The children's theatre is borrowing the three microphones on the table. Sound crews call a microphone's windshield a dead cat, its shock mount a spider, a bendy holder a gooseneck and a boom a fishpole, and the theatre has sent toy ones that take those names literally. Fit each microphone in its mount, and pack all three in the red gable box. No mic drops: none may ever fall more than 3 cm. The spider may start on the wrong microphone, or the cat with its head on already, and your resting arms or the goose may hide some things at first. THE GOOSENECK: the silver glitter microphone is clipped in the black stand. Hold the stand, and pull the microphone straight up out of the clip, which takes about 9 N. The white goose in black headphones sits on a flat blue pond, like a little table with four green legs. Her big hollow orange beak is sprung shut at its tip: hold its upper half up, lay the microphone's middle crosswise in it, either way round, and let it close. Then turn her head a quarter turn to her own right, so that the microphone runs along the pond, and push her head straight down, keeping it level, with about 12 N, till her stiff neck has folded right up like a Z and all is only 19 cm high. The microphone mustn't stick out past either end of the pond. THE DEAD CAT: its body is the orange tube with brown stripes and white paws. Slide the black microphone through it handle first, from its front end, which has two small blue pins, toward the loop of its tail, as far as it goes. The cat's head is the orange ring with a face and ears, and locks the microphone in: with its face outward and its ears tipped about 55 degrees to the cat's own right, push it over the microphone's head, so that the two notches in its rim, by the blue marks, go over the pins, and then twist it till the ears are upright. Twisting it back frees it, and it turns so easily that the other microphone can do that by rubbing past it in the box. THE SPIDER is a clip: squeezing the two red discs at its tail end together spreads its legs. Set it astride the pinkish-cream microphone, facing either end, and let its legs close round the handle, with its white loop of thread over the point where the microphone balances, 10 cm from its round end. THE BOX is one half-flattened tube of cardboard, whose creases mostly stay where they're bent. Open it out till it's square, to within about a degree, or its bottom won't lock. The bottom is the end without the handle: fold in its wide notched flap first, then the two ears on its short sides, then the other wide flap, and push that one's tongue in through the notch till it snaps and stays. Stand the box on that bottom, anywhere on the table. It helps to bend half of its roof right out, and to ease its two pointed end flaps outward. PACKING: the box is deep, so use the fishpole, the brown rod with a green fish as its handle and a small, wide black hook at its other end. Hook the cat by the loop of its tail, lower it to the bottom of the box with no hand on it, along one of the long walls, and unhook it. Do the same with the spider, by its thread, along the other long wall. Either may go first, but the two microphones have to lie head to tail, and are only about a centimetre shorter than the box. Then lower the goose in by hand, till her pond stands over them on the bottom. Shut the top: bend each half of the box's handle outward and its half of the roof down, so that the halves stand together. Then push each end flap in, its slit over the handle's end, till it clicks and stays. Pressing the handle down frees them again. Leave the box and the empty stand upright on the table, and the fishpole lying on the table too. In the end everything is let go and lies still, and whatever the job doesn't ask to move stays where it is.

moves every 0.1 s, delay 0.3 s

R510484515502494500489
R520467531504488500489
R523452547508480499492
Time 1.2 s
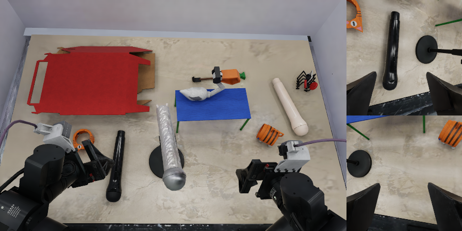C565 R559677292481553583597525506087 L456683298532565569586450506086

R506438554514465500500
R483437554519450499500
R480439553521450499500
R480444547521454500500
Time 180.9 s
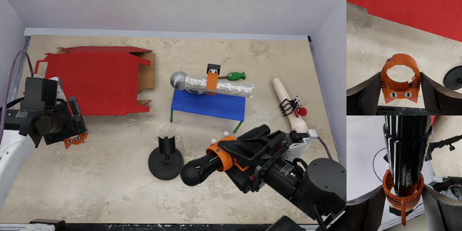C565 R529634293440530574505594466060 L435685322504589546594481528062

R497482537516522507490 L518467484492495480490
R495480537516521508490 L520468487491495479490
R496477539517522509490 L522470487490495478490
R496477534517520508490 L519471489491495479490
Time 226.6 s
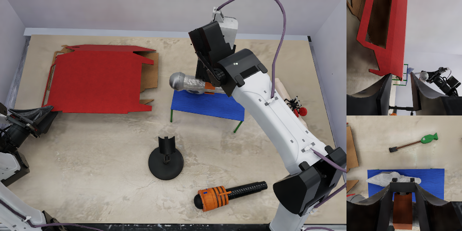C565 R533661359515567573598498482037 L411696346541503591499400504030

hold
hold
hold
R501489501501501501490 L498496500501503501500
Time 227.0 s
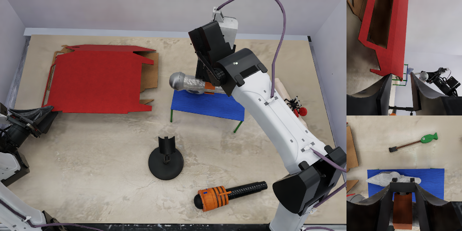C565 R533661359515567572598498482037 L411696346541504591499400505030

R503477503502502500490 L495492501502505502500
R504464504504502500490 L495490502502506501500
R506453506506503501490 L498489501501507501500
R517446498509505501490 L501490501501506500500
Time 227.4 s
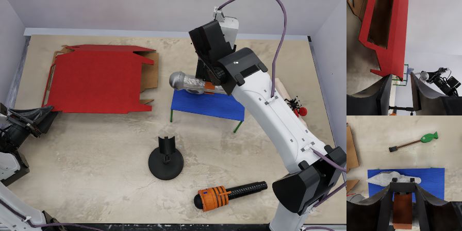C565 R533661359515568571598499481037 L410696347541504591499400505030

R527446491509508501490 L502492502500505500500
R532454486508509500490 L503491503501503500500
R541460478507511499490 L504491504
R547460474508512499490 L505491504
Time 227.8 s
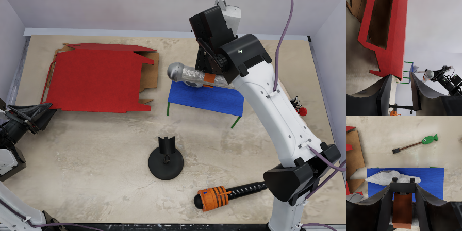C565 R533653361514569571598502480037 L409695349544504589500400505030

R547460474509512499490 L504491505
R550460472510514498490 L503492506501501500500
R550463473510515498490 L501493506
R545469476509514497490 L500494506500500499500
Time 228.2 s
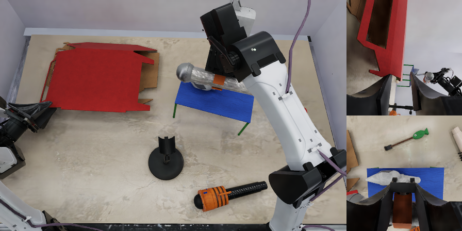C565 R540651356519571568596501472037 L410695350545504589499400505030

R547472475509514497490 L500496506
R549472475509515497490 L500497506499500498500
R547474476509514497490 L500499506
R548473474510515497490 L500500506498500497500
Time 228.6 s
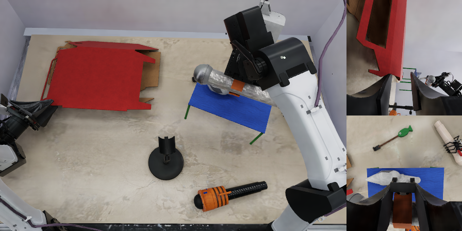C565 R551645348525571566592503462037 L410695351547504588500400505030

R549476473510515497490 L500500506498500497500
R544479474509514497490 L500500506498500497500
R546481472508515496490 L500499504499500497500
R547482472507515496490 L500499502499500497500
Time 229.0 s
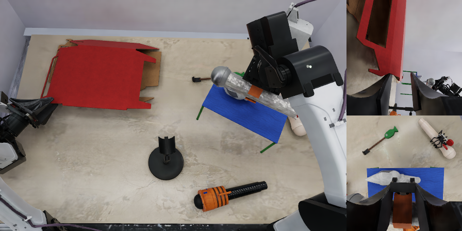C565 R562643342532570564587504451037 L410694353547504588500400505030

R543485474507514495490 L500499501499500497500
R546487472505512494490 L500498501
R546489470503511493490 L500498501
R542491473503509492490 L500498501
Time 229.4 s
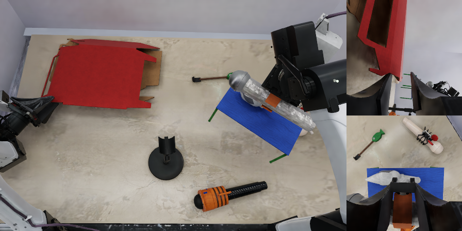C565 R573641334539570560581506441037 L411695354547505588499400506030

R542492470502509492490 L499498501501500499470
R540495468501508493490 L499497501502500500470
R536494471501507493490 L499496501503500501481
R536495468500507493490 L499496501503500501500
